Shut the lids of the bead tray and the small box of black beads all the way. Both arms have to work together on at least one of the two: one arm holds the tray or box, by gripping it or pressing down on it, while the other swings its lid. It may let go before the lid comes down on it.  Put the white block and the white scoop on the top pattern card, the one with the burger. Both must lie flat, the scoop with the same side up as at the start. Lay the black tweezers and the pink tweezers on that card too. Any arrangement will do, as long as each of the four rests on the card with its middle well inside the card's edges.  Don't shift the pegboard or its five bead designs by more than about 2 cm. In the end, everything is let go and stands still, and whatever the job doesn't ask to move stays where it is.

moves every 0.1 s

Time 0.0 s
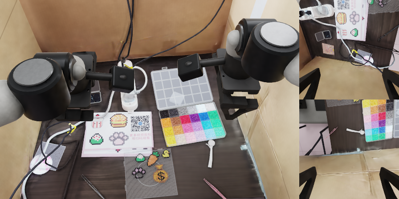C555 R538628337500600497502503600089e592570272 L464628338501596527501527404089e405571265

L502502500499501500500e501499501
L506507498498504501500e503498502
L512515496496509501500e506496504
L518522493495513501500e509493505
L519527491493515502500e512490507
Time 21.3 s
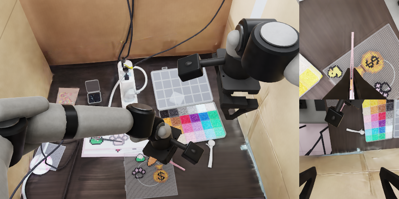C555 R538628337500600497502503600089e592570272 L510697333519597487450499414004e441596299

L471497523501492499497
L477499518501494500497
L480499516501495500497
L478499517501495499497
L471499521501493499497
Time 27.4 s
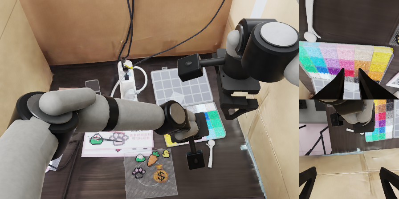C555 R538628337500600497502503600089e592570272 L528695352511594532402515489019e460593302

L537499481508520502500
L525498488505513501500
L521499490505511501505
L520499490506512502505
L521501488505512502500
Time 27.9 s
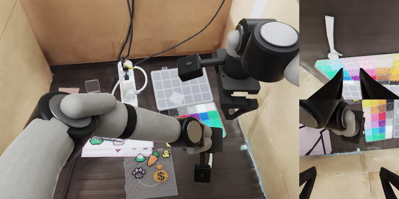C555 R538628337500600497502503600089e592570272 L537696346514592538401510512023e466594302

L521498491503509500500
L514502494502507499500
L510506496502505500500
L508507498502503500500
L509506496501503500500
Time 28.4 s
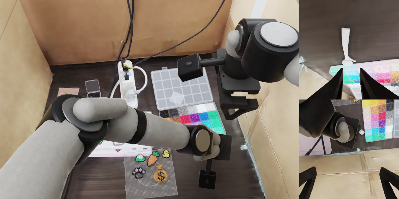C555 R538628337500600497502503600089e592570272 L543698343516591539402509520023e470595302

L508505497501503500500
L507505498502503500500
L508505497501504500500
L507503497501503499500
L506500500
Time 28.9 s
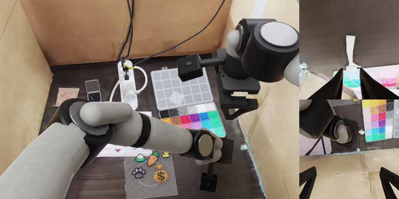C555 R538628337500600497502503600089e592570272 L544701343517590540403508522023e472597301

L504500499
L505499499
L504498500
L504498500
L503499500
